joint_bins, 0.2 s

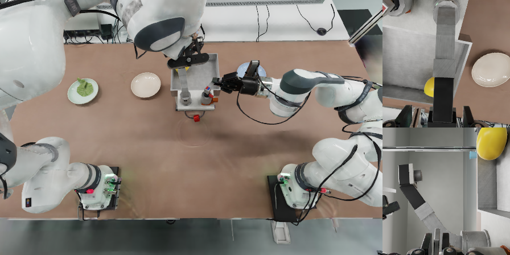R joints -52 95 96 -156 22 205 -24, 376 -80 351, 16 99 -2, 5 -3 -100, 13. L joints -85 5 27 -92 21 105 107, 418 60 462, 39 8 -92, -21 98 -1, 58. Camera -54 20 937, 35 1 -94, -1 -100 -1

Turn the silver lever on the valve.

126 136 123 128 123 126 132 40 127 128 127 132 128 124 128 174
